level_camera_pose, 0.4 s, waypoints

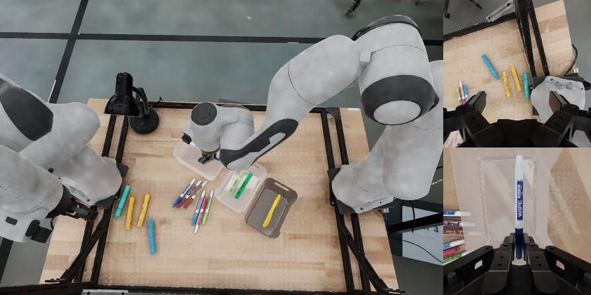R -12 941 402, 6 100 6, 55 -9 83, 11. L -343 692 140, 0 100 -1, -95 0 31, 85. Camera 1043, 2 91 42, 100 -2 0
R497735351506600506555491583011 L414673285500600499405500531085

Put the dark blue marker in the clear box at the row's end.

R497750352506599509551490585021 L414673285500600500405500530085
